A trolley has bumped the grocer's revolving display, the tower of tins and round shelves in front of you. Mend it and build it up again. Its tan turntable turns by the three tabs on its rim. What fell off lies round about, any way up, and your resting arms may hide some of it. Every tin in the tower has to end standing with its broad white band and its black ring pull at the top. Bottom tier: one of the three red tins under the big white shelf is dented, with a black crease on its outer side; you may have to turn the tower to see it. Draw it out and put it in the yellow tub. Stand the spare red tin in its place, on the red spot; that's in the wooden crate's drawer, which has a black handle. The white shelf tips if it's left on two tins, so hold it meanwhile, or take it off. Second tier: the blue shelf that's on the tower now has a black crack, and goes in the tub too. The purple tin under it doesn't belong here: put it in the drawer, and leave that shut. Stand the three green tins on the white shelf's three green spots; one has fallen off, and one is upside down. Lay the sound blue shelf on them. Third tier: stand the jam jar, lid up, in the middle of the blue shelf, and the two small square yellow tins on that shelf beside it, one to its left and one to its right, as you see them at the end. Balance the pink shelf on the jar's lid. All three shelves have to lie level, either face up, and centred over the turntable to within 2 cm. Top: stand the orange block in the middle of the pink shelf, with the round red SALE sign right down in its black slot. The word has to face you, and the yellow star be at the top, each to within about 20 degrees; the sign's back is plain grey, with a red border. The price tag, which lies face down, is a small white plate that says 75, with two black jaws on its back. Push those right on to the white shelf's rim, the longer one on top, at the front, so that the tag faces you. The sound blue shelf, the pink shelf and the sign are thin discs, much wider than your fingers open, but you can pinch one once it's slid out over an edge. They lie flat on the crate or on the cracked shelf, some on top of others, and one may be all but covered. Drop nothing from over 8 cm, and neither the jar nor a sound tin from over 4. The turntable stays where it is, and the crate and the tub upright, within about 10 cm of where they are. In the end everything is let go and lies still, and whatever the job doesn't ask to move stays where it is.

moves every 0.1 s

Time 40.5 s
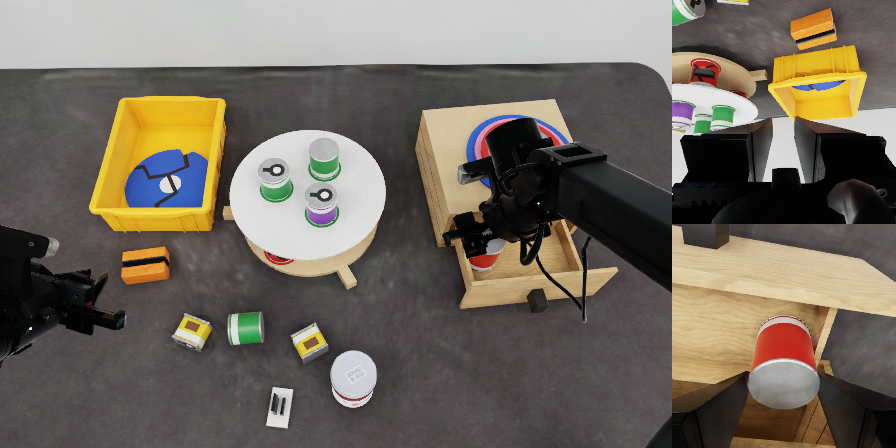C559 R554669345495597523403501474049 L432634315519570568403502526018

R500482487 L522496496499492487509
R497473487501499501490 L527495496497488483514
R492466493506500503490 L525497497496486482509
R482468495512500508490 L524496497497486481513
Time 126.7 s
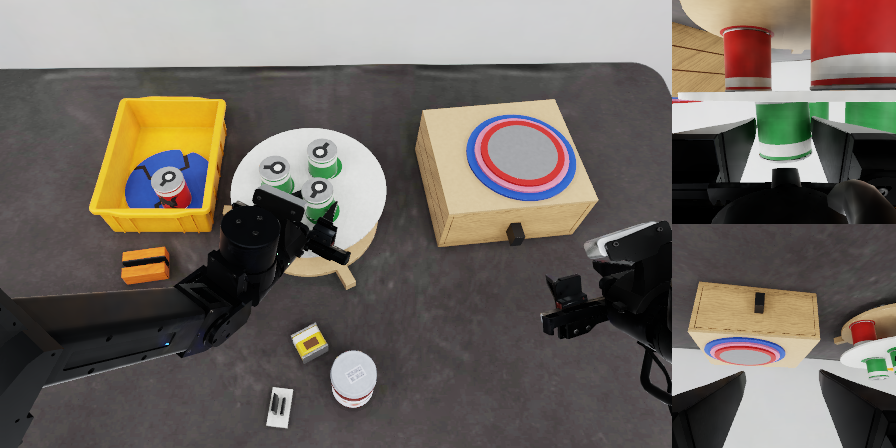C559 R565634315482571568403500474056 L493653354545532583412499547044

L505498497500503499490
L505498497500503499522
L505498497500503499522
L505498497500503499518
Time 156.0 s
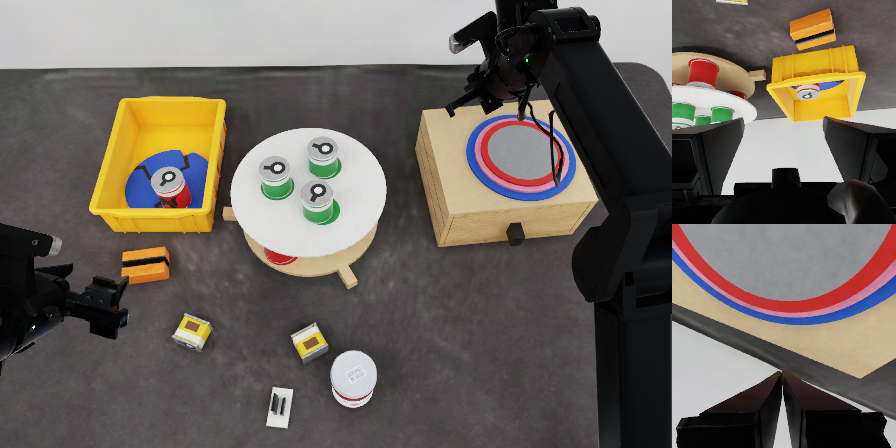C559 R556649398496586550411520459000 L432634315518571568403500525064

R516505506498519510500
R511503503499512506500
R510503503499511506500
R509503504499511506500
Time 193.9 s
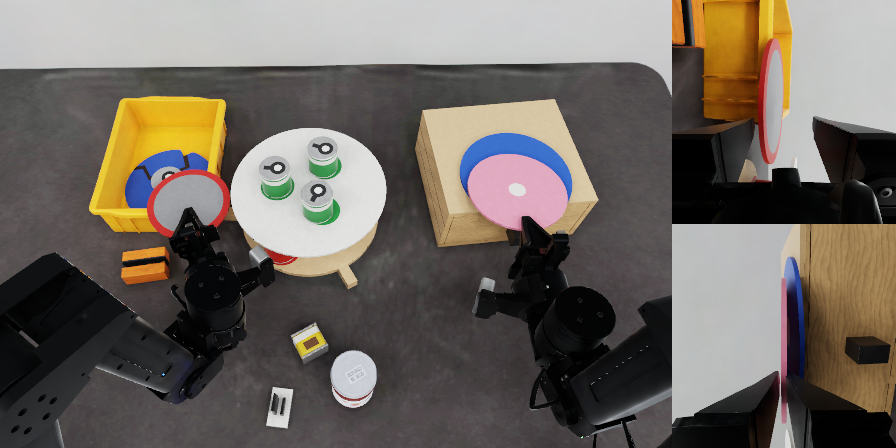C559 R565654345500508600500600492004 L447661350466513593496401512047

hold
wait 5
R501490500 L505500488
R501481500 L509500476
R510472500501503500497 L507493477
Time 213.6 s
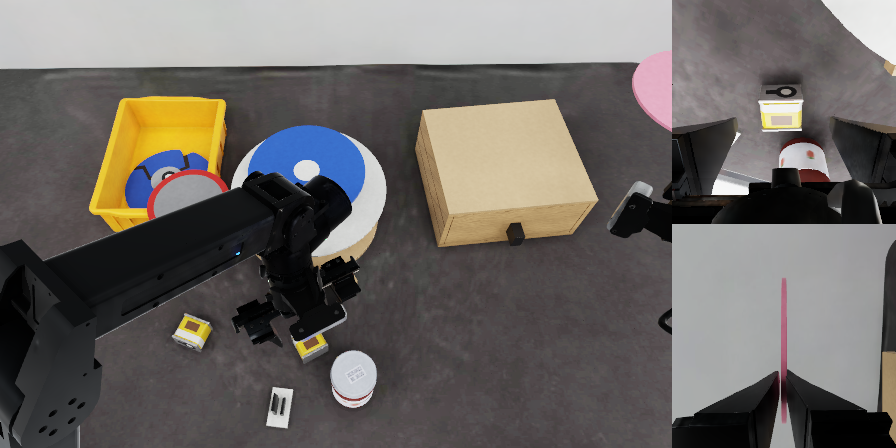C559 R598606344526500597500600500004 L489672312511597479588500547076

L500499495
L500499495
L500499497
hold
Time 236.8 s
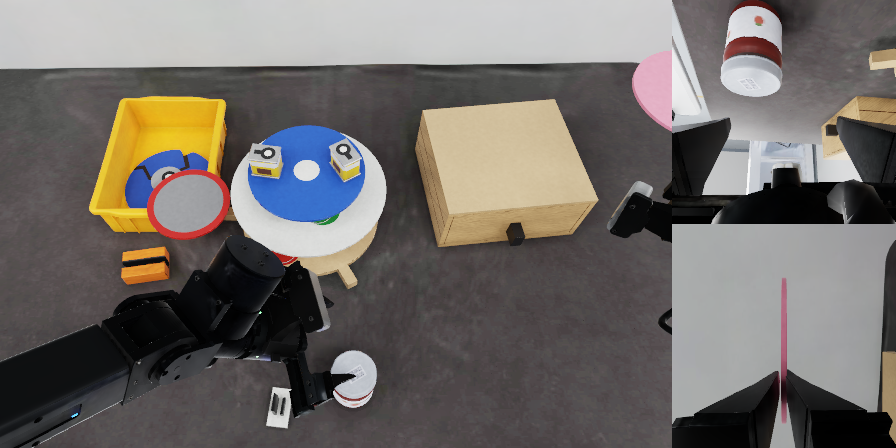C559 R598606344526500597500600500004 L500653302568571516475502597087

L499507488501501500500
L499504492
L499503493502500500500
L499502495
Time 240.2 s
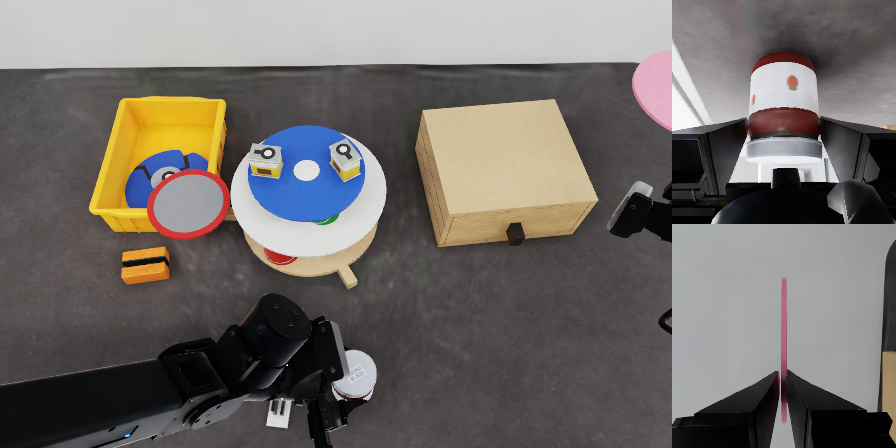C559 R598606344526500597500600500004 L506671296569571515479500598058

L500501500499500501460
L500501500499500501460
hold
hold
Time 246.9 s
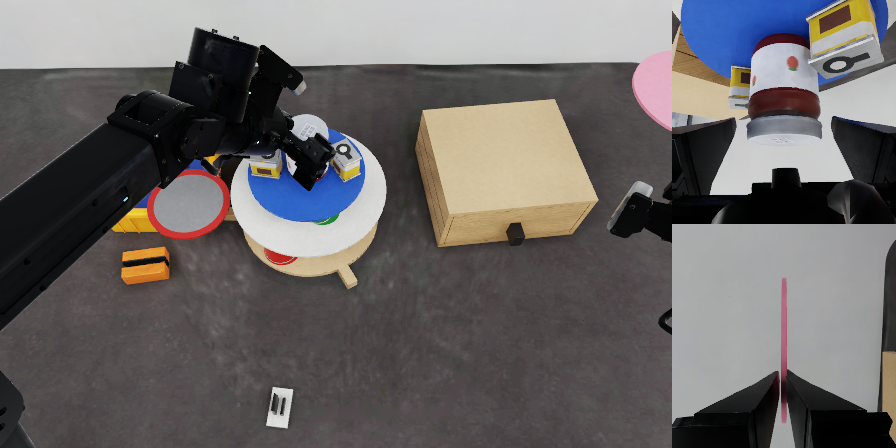C559 R598606344526500597500600500004 L491631363552568551430500571078

L496511498497499503500
L497510498497499502500
L498507499498499502500
L499504499
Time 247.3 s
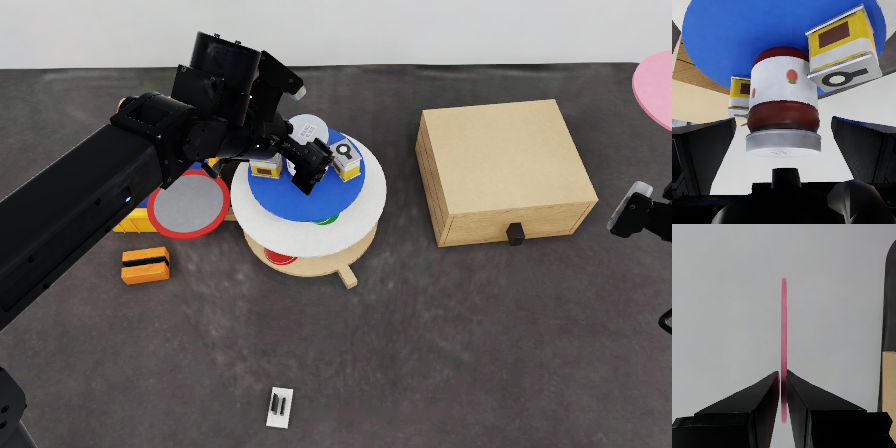C559 R598606344526500597500600500004 L490633362550571550429501571078

hold
hold
hold
R484502502500496500497 L496486496
R469504503500492500497 L492473492
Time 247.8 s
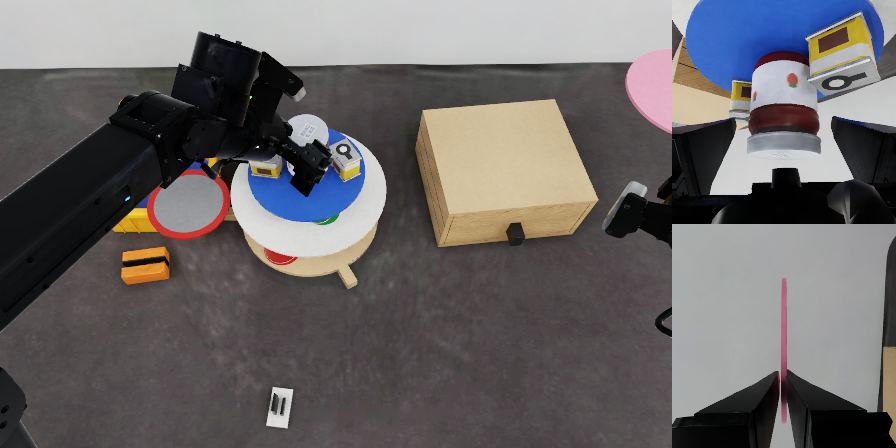C559 R594606344522500598499600500004 L489632361549572549429501571078

R477504502500494500497 L493475494
R478505501500494499497 L492481494
R471505502500493499497 L490489491499499500500
R464506503500491499497 L488487489500498500500
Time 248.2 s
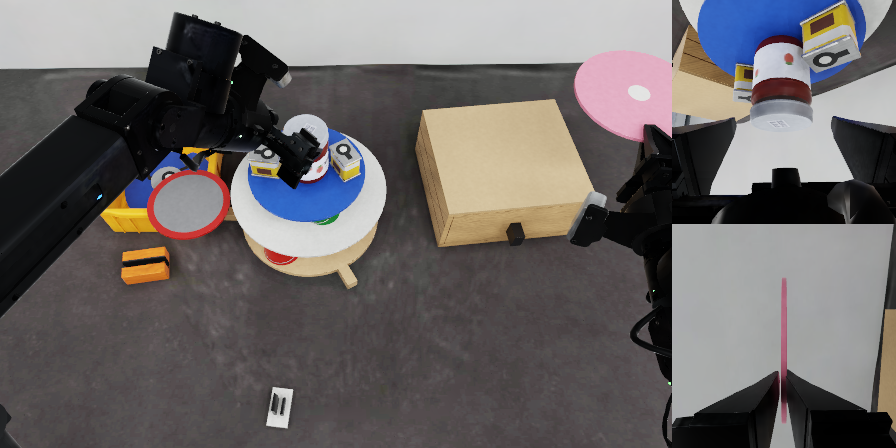C559 R582607345511500599500600500004 L486625359549571550428500570078

R465505503500491500497 L481490484500496499500
R465506503499491500497 L473497480500494500500
R465506502500491500497 L470498479500492500500
R465506502500491500497 L472499480501492499500
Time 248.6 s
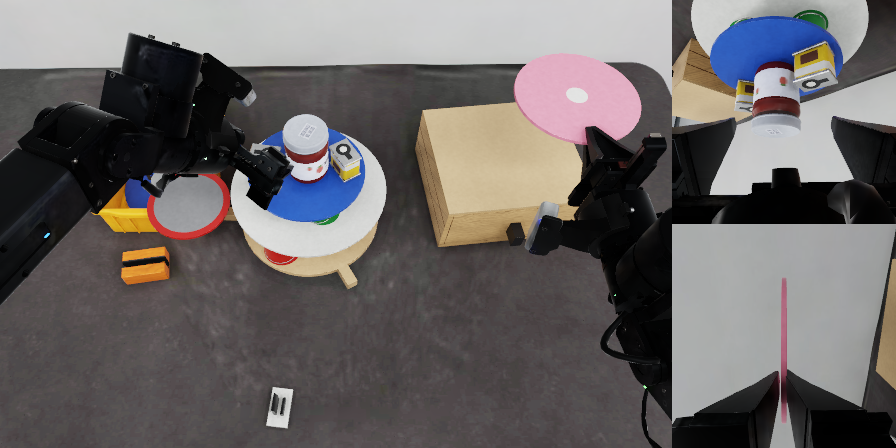C559 R569609346498500600499600500004 L477624351545572552424500565078

R465505503500491500497 L471501480501491499500
R465505503500491499497 L470502480501491499500
R479503502501495499497 L481500488502494499500
R479501502501495500497 L481500488502494499500
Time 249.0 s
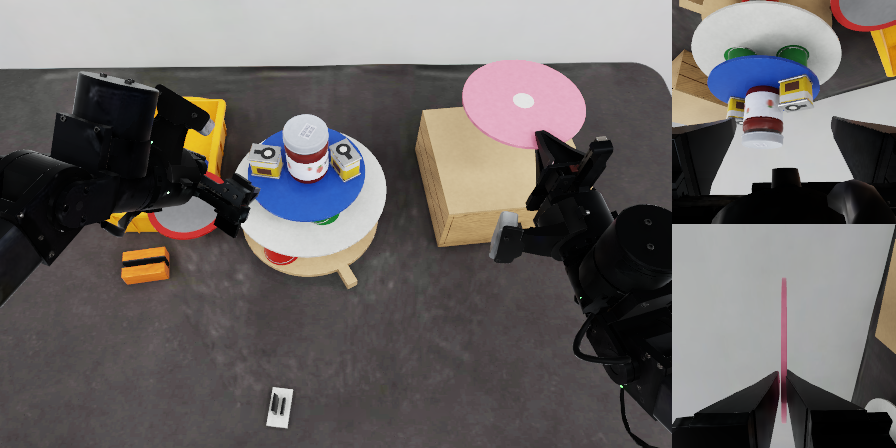C559 R556612347486501599500600499004 L467625343540572556418501558078

R472501503501493500497 L476503483501493499500
R464503503500490500497 L470504479501491500500
R477499502501494500497 L480501487501494500500
R477499502502494500497 L480502487501494499500
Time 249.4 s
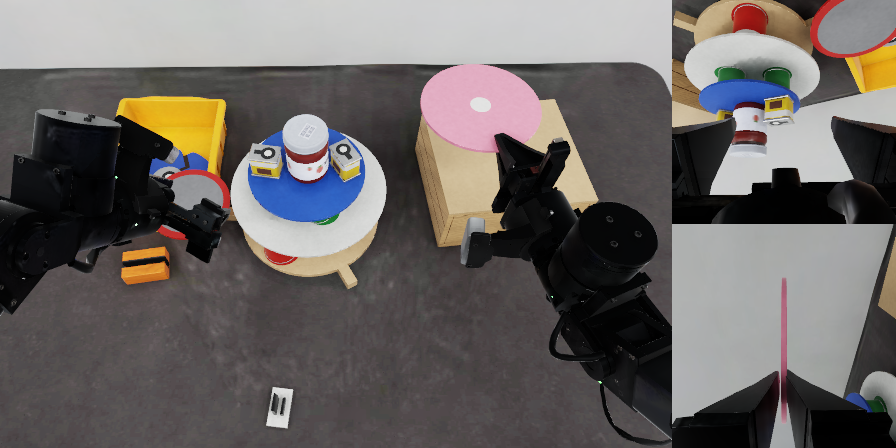C559 R546613348476502597500600498004 L459627336535572560414500550078

R470500503502492500497 L475505482501493499500
R463501503501490500497 L471505478501491499500
R476499502501493500497 L481502486501494500500
R476499502502493500497 L480504486500494500500
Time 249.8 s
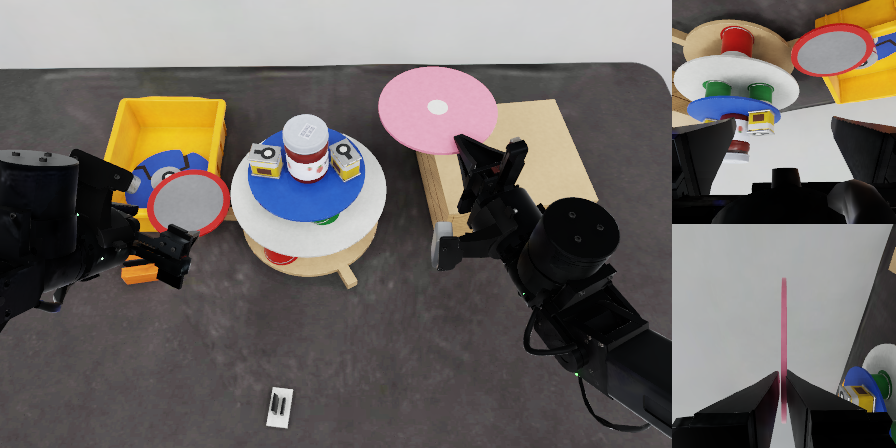C559 R534615349466501594500600499004 L449630329529571564409500542078

R470501503501492500497 L475506481501493500500
R463502503501490500497 L470507477501492500500
R476500502501493501497 L481502485501495499500
R476500502501493501497 L482504485500495499500
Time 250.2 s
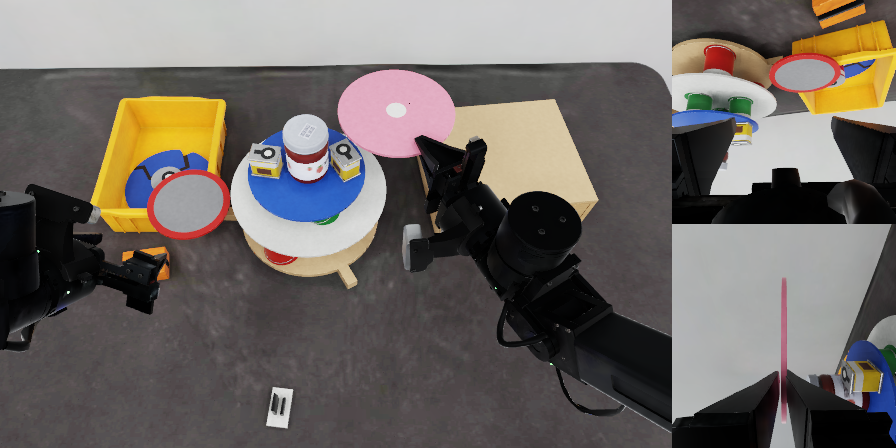C559 R523616350456501590500600499004 L439632322523571566405500533078

R469500503501492501497 L478505480500494499500
R462502502501490500497 L472506476500493500500
R475501501501493500497 L483504484501496500500
R478501501501493500497 L495501493
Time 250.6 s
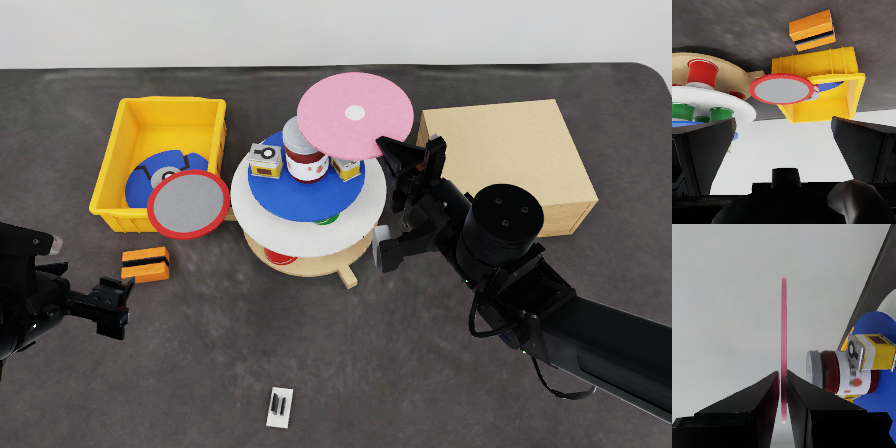C559 R512617350447501585500600499004 L431635316518571568403500525078

R476501502501493500497 L501498498
R473503501501493500497 L501498499
R478503501501494500497 L501498499
R483501501501495500497 L501498499
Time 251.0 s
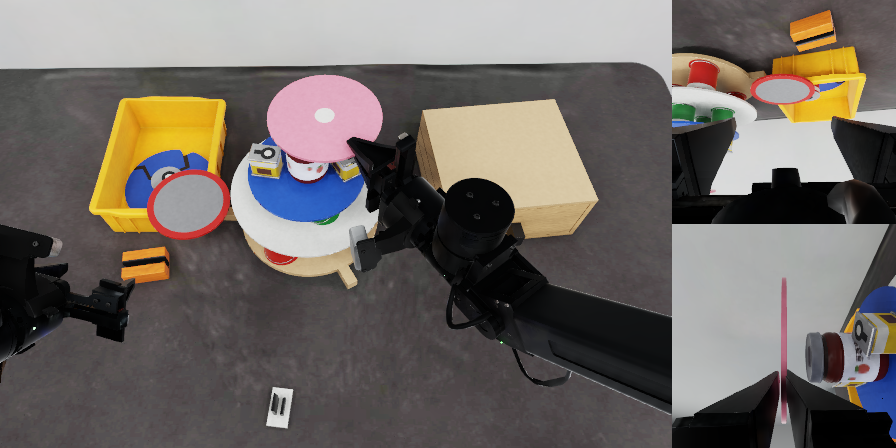C559 R504619351441501581500600499004 L431635315518571568403500525078

R490500501501497500497
R491502501501497500497
R492504501
R491504500500498500497
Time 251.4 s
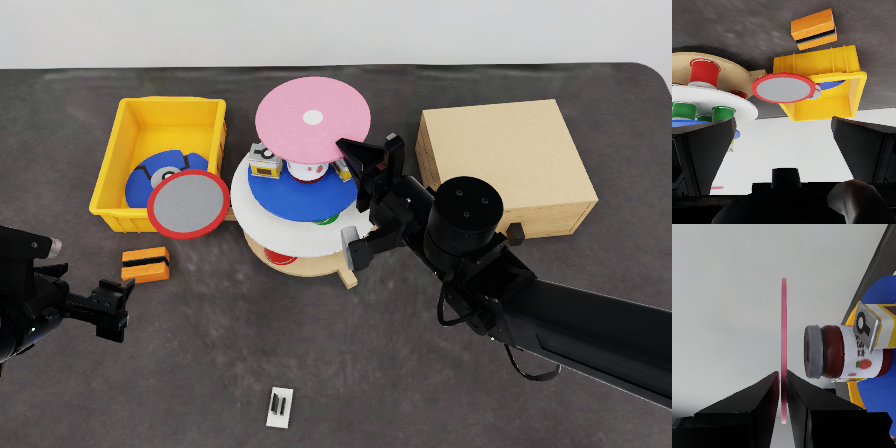C559 R500620351438500579500600500004 L432634315518571568403500526078

R491503500500498500497
R492503501501498500497
R492505501500497500497
R494503500
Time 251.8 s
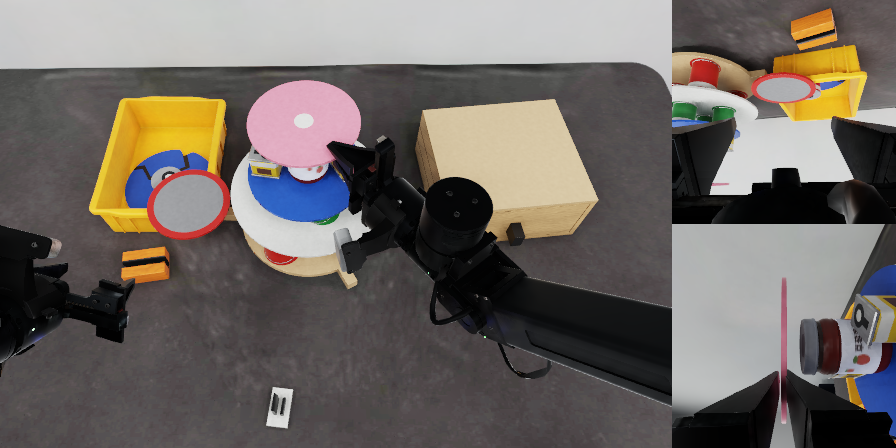C559 R498621351437500577500600500004 L432634315518571568403500526078

R496501500
R498500500
hold
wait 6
R501505500501500501497 L498513508502496501500
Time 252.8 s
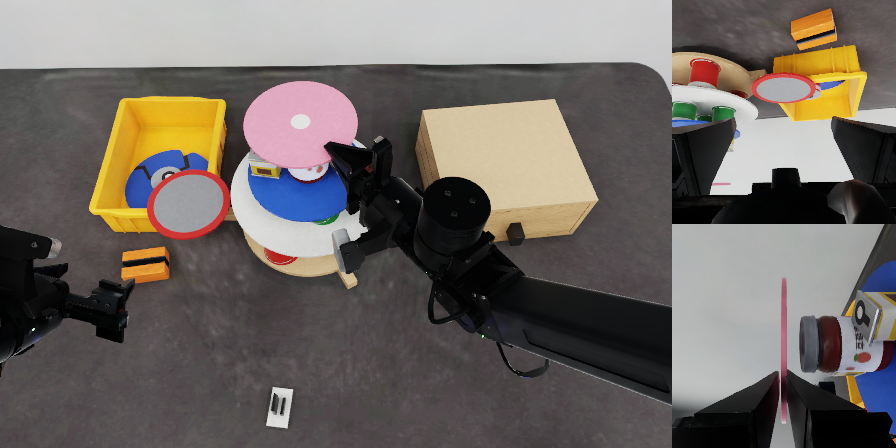C559 R497621351436500576500600500004 L432635315518570569403500526078

R503510500 L496525515504491501500
R503511500 L495520514503491502500
R503509500 L495518517505490501507
R502507500 L495523520507489501507
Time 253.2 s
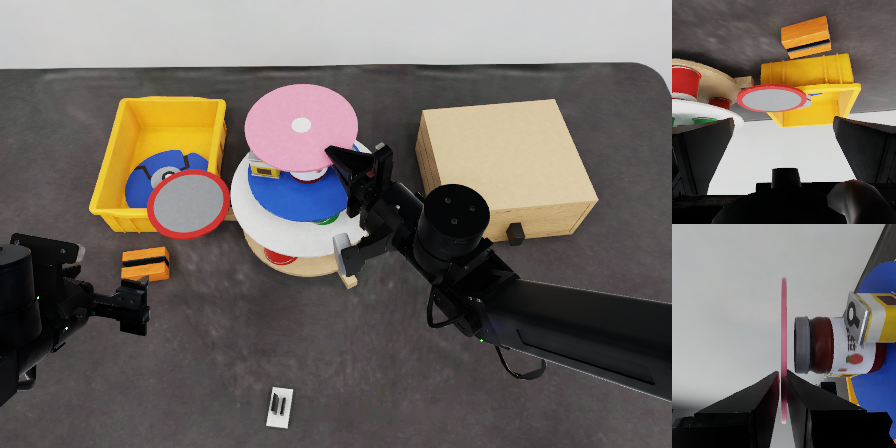C559 R497623351435498576499600501004 L431643320512568572402498518081

R502508500 L493530521507487501500
R502508500 L494516516507490500500
R502506500 L495514517508490499500
R502504500 L495521520509489499500
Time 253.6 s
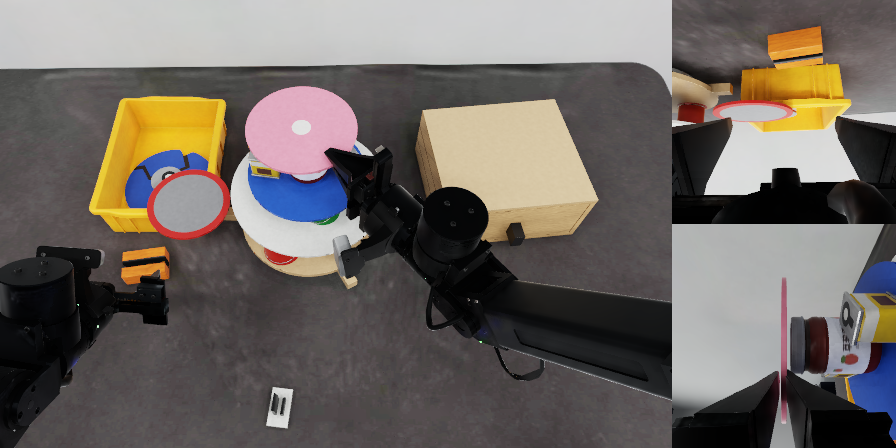C559 R497624351435498576499600501004 L430655326501563578400497505085

R502504499 L494527520508487499500
R502504499 L495515516508490499500
R502503500 L495508515508492499500
L496509513507493499500
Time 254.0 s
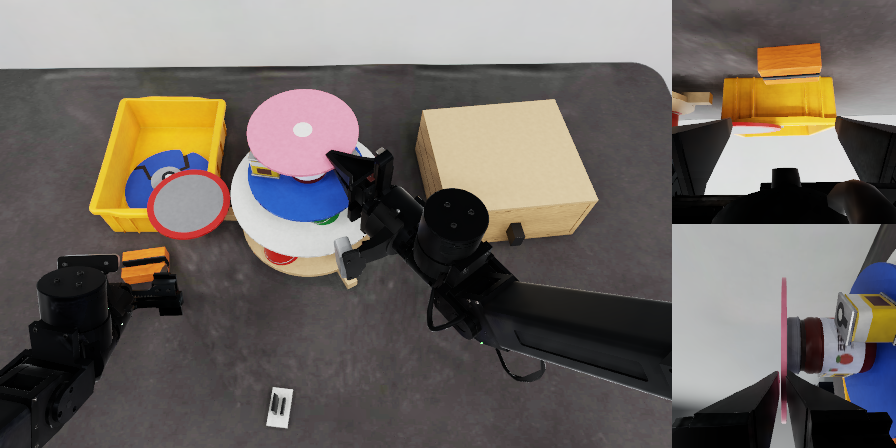C559 R498625351436499576499600501004 L428664331494558582400497494085

L496511511506493499500
L497508509506493499500
L497505508505494499500
L497505506504495499500
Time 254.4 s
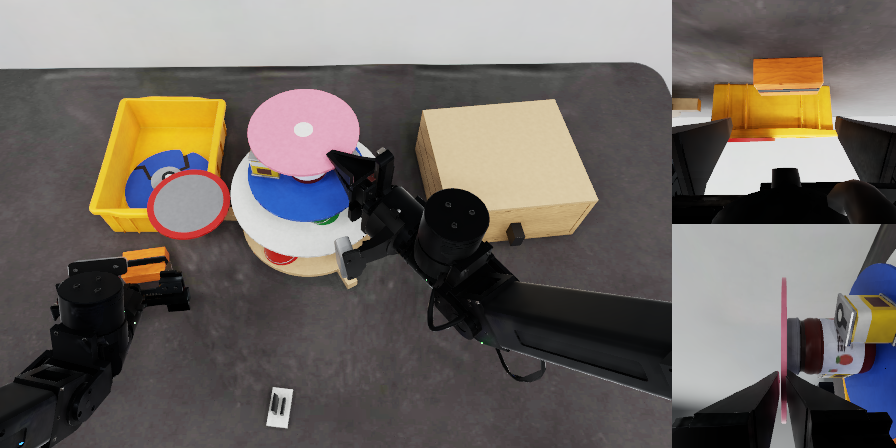C559 R498625351436499577499600501004 L428668334489554584401499488085

L497504506503496499500
L497505505503496500500
L497505504503496500500
L497505504503496500500
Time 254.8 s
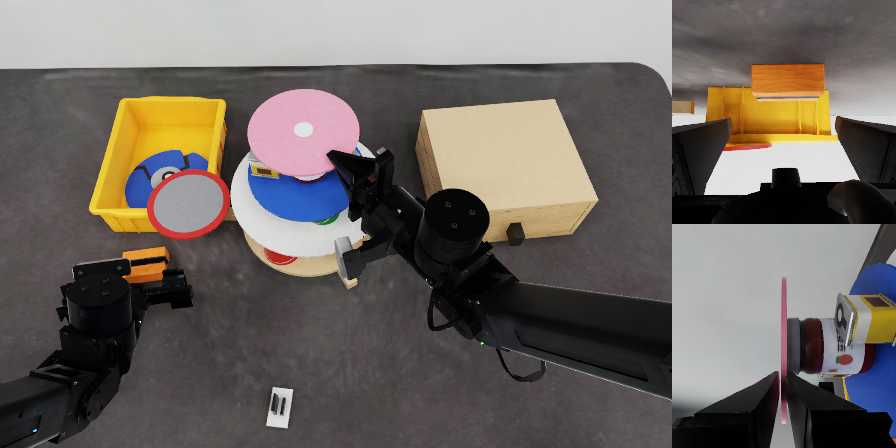C559 R498625351436499577499600501004 L427671335487552585401500485085

R500500500500500500517 L497502503502497500500
R500500500500500500517 L498500501
R500500500500500500513 L498500500
L498500499
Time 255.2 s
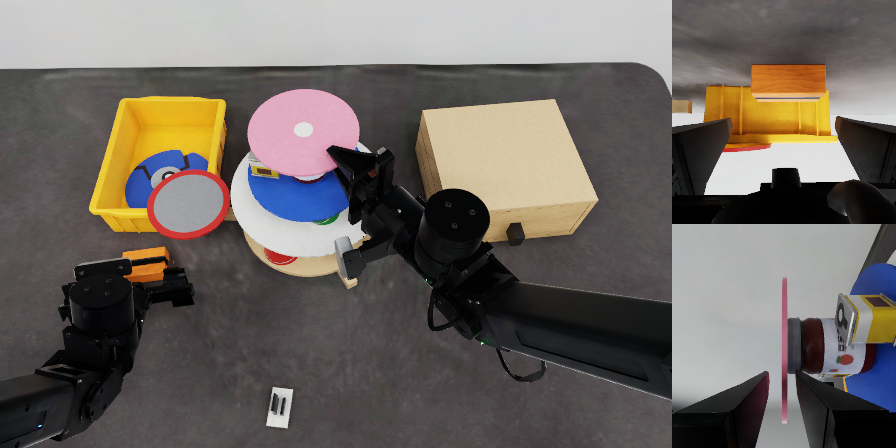C559 R498625351436499577499600501020 L427671336486551585401500484085

L498500500
L498501499
L498501499
hold
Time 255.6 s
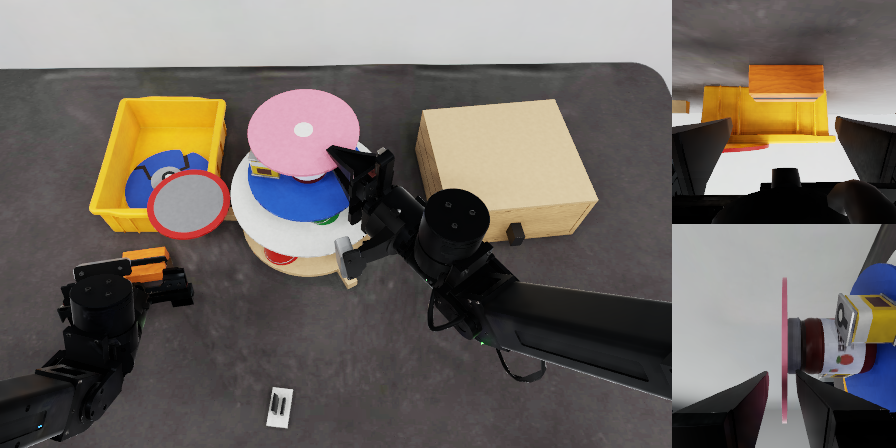C559 R498625351436499577499600501020 L427671336485551585401500483085

hold
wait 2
L499507504
L498512507
L499512509
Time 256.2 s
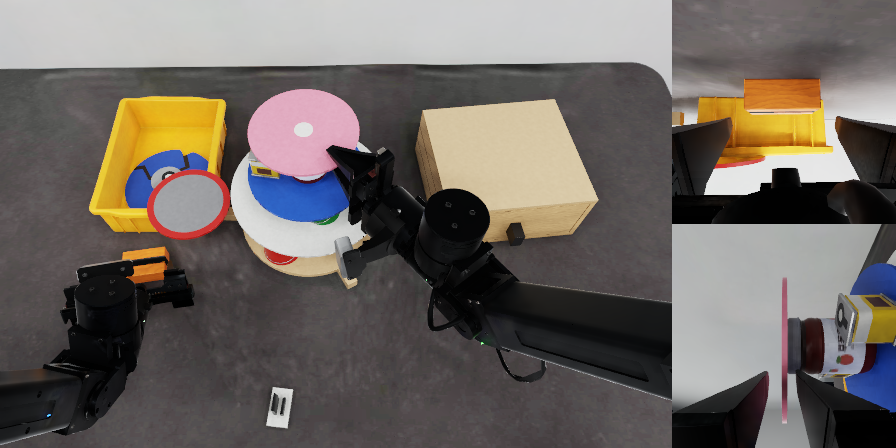C559 R498625351436499577499600501020 L426675337484552584402499482085

L501504507
L502502507
L501503507
L501505507
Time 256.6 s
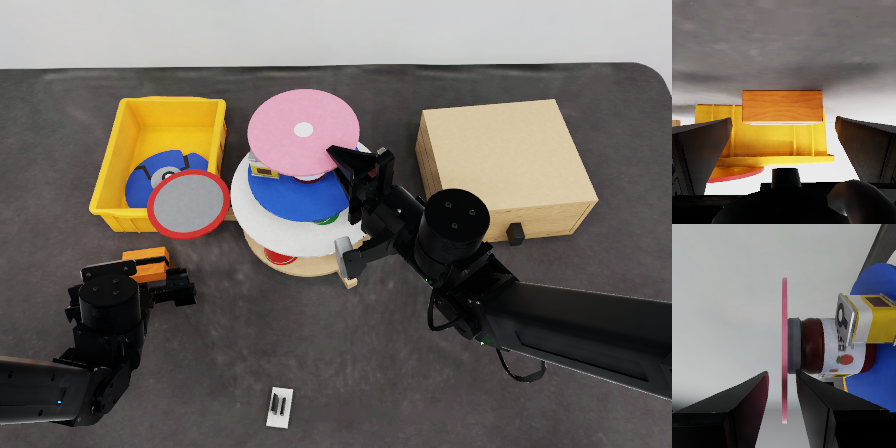C559 R498625351436499577499600501020 L426677338484551584402500481085

L501504507
L501504507
L501504506
L501502505
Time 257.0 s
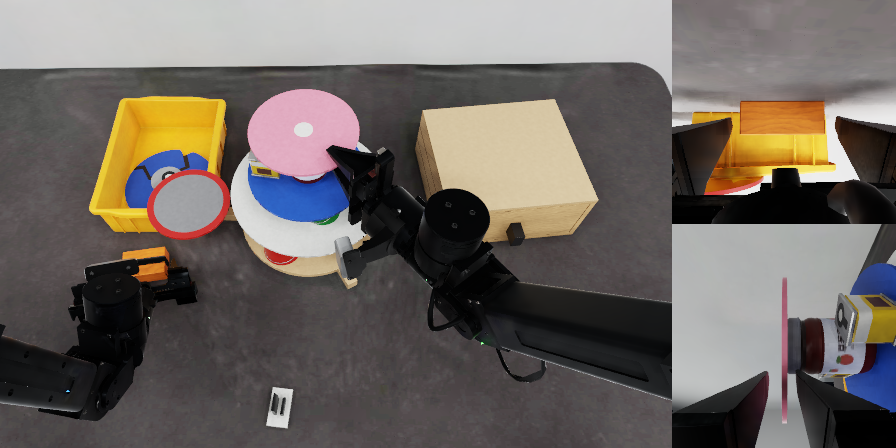C559 R498625351436499577499600501020 L425680340484551584402500481085

L502500504501501500460
L502499503501501500460
L502499502500501500460
L501499501500501500460
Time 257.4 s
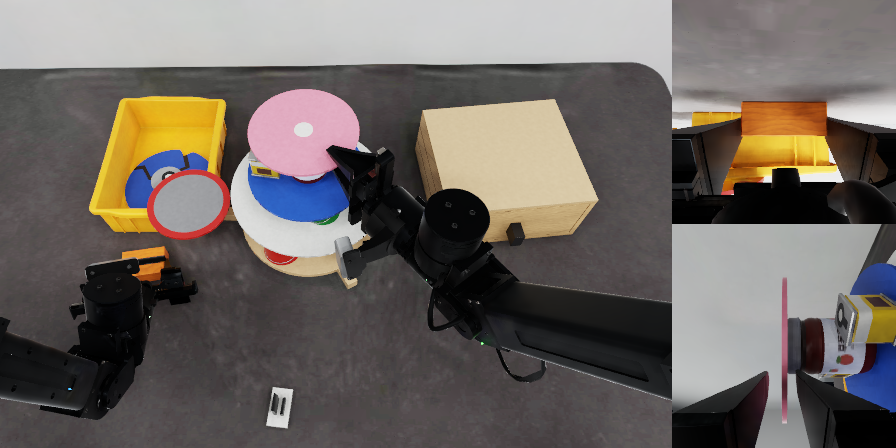C559 R498625351436499577499600501020 L426680340484551585402500482064

L501499501500501500460
L501499501500501500460
hold
hold
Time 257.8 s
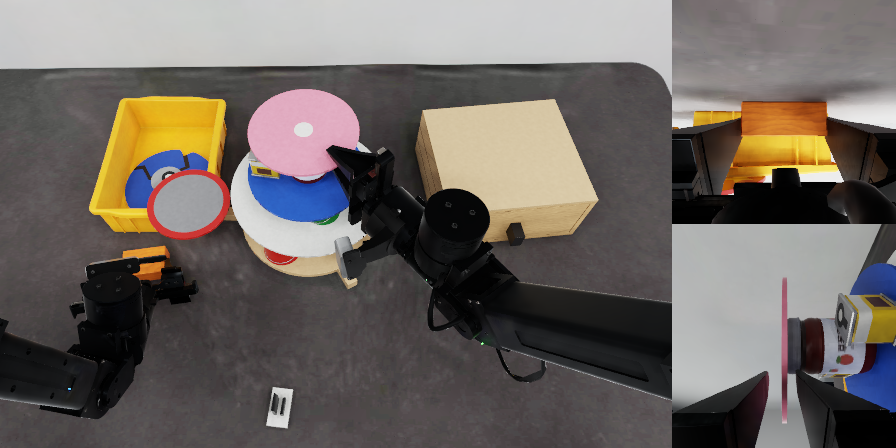C559 R498625351436499577499600501020 L426679341485551585402500482064

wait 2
R508501491 L500488499
R515501481 L500477498
R522498477501501500500 L499473488
R525497477501502500500 L498477476
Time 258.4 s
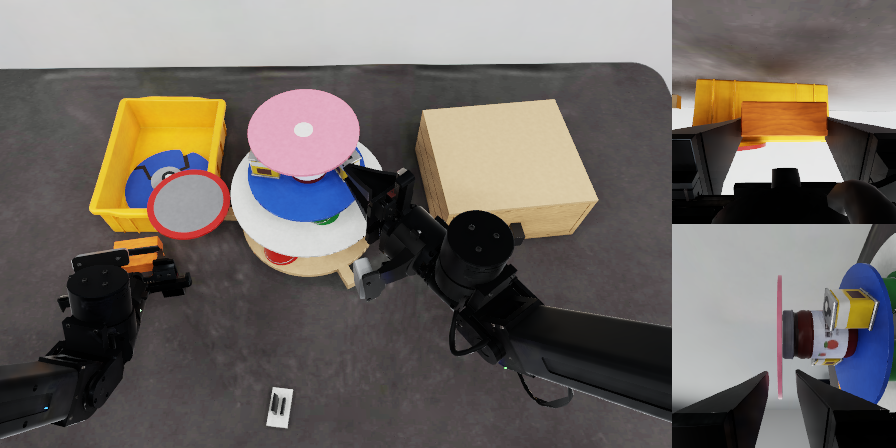C559 R504626344436500577500600500020 L426669339486548586401501483064

R519498484 L498488476
R522500486499503499500 L498490475497499501490
R529504485497505497500 L499486471
R528504487497505497500 L498486474
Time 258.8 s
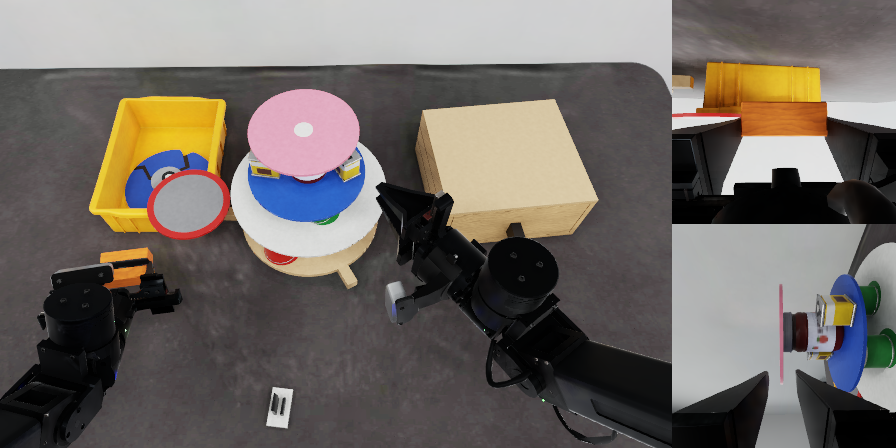C559 R514626337439502579501600499020 L426661330486548587401501484064

R529505488496506497500 L502488479497499500490
R532506487496507497500 L506485483497500500490
R529505488496506497500 L507483488
R528506488496506497500 L511478494
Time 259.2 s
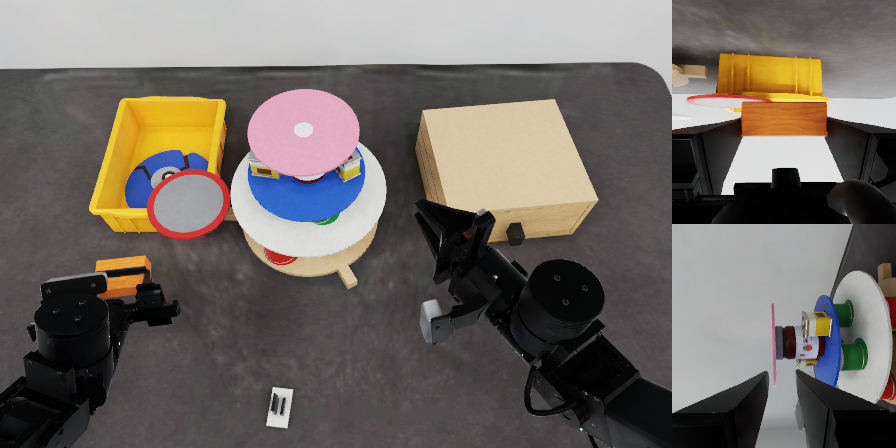C559 R525627332445507583504600494020 L429655324488550586401500485064

R530506487496506497500 L516473498498500500490
R530506488496506498500 L517470500
R518505493497504498500 L518473502500500500490
R505503497 L519474504
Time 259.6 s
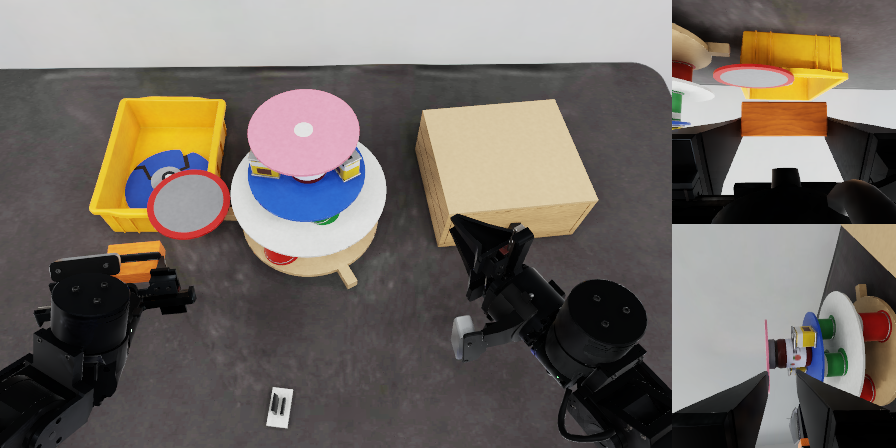C559 R533628328450510586505599491020 L436646325490551586401501488064

L520472507500500500490
L520471509500500500490
R501498501 L521473509500501500490
R501498501 L522473510
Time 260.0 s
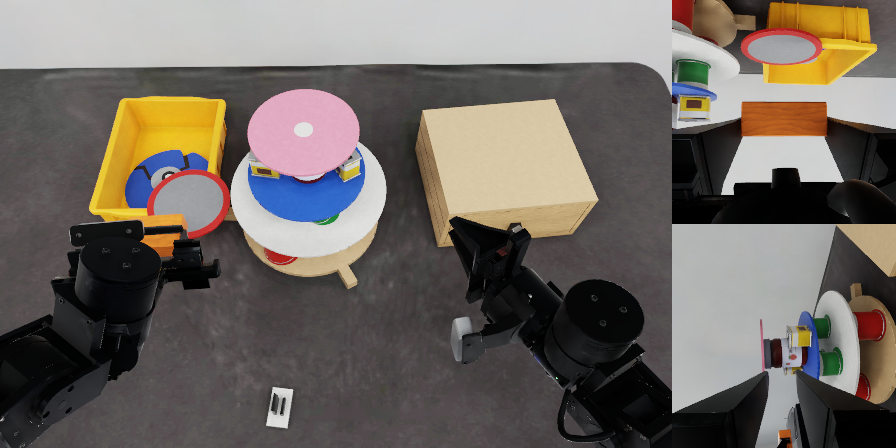C559 R533629328450512586506599489020 L447634329493551586400501491064

R501498501 L522473510500500500490
R501498501 L521472510500500501490
R501498501 L521473510500501501490
L521473511
